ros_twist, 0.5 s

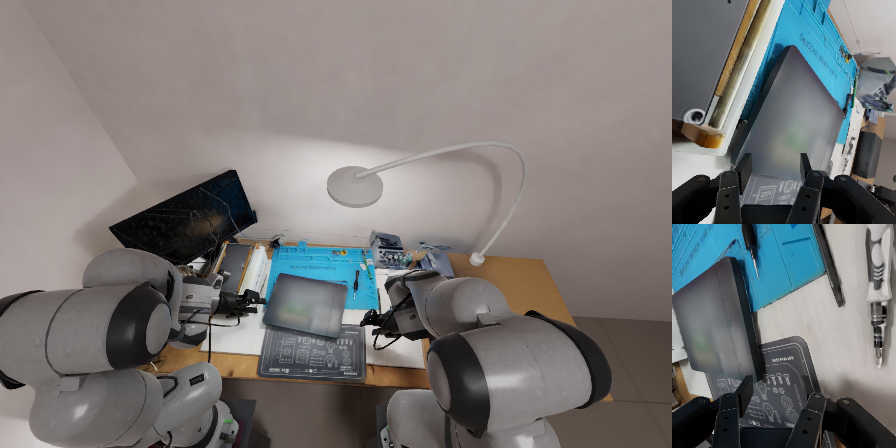R 301 -181 79, 11 56 -82, -29 -77 -57, 54. L 353 213 98, 28 -67 -69, 28 -63 72, 54. Camera -84 -49 1086, 65 0 -76, 4 -100 3

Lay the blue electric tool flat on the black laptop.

right_twist: {linear: {x: -0.030, y: -0.109, z: -0.005}, angular: {x: -0.17, y: 0.15, z: -0.24}}
right_gripper: {position: 0.061}
left_twist: {linear: {x: 0.008, y: 0.002, z: 0.017}, angular: {x: 0.05, y: 0.01, z: -0.06}}
left_gripper: {position: 0.054}
